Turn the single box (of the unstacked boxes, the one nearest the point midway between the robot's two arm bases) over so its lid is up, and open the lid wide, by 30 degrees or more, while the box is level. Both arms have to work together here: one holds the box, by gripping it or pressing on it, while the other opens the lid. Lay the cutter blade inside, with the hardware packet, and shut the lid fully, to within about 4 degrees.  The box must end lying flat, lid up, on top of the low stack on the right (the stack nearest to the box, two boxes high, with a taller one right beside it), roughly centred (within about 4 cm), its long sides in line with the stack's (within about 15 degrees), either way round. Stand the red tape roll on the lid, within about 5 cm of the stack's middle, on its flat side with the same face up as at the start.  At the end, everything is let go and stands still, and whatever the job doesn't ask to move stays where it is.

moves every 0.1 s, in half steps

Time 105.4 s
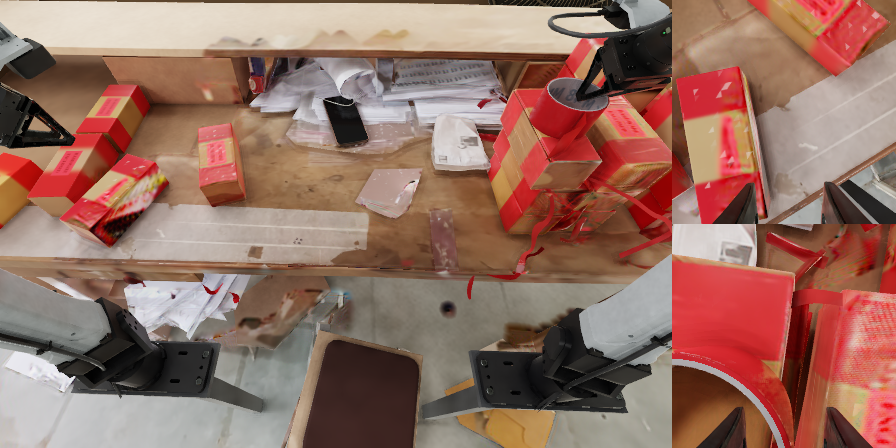C556 R600581363493591542599501515035 L399580340527587541585498447030

hold
hold
hold
hold
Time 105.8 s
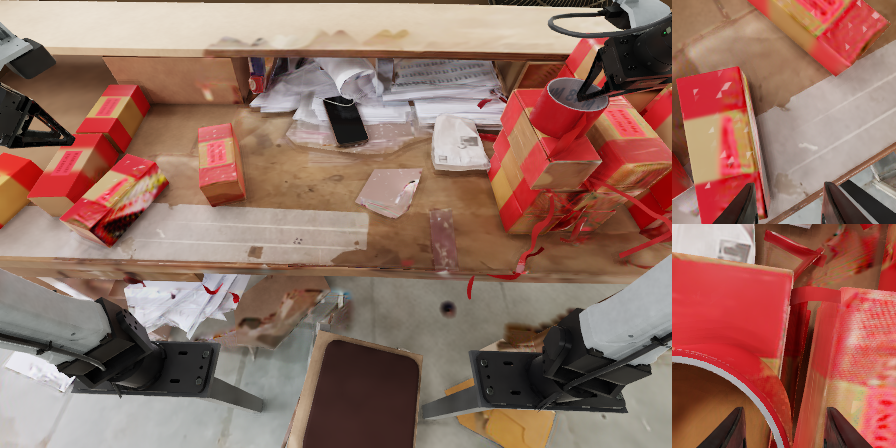C556 R600581362493591541599501515035 L399580340527587541585498447030

hold
R500480500
R498458500
R494430483506500501500
R486416459508500503500
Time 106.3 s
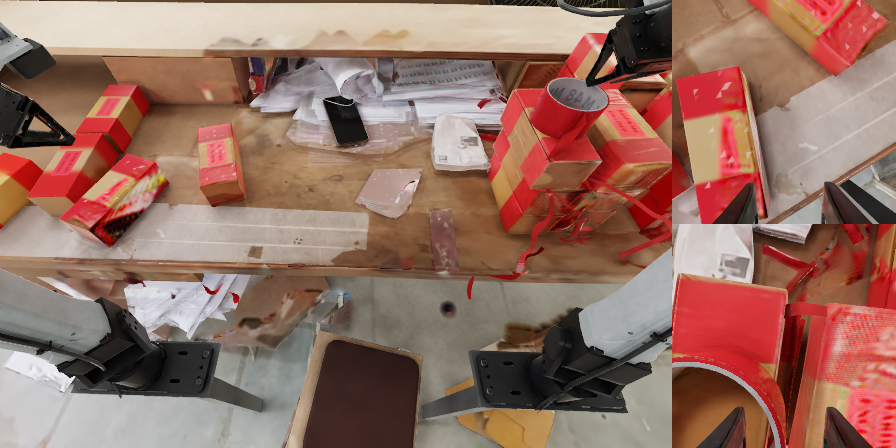C556 R601574363494590543599499515035 L399580340527587541585498447030

R480436440509500505500
R477448435513500504500
R477458437515500504500
R479472448513498506500
